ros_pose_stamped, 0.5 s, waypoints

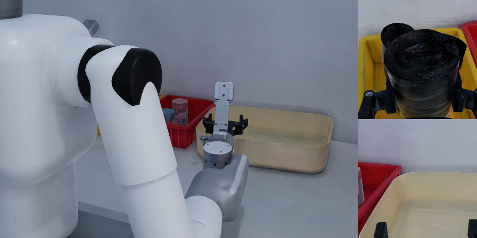R 548 -157 137, 95 32 2, 32 -95 1, 70. L 634 257 189, 94 -6 -33, -7 -100 0, 40. Camera -533 -595 588, 82 44 -36, 47 -88 0
right_pose: {position: {x: 0.5485, y: -0.1573, z: 0.1367}, orientation: {x: -0.690, y: -0.119, z: -0.705, w: 0.113}}
right_gripper: {position: 0.0702}
left_pose: {position: {x: 0.6340, y: 0.2569, z: 0.1885}, orientation: {x: 0.815, y: -0.028, z: 0.578, w: 0.018}}
left_gripper: {position: 0.0400}

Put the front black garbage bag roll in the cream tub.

left_pose: {position: {x: 0.6355, y: 0.2569, z: 0.2409}, orientation: {x: 0.809, y: -0.029, z: 0.586, w: 0.019}}
left_gripper: {position: 0.0000}
